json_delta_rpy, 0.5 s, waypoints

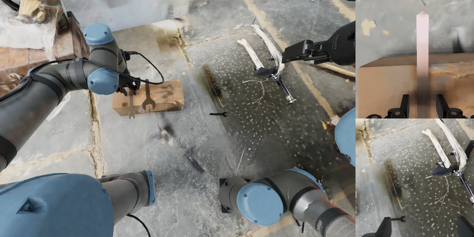R 373 -330 424, 48 0 -87, -2 -100 0, 81. L 436 222 124, -1 0 -100, 16 -99 0, 37. Camera 80 -14 747, 35 1 -94, 2 -100 0

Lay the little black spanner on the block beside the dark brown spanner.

{"right": {"position": {"x": 8.8, "y": 50.2, "z": -100.0}, "rotation": {"roll": 0.2, "pitch": 10.0, "yaw": -29.9}, "grip": 0.43}, "left": {"position": {"x": -10.5, "y": 19.8, "z": 100.0}, "rotation": {"roll": 0.0, "pitch": 0.1, "yaw": 0.1}}}
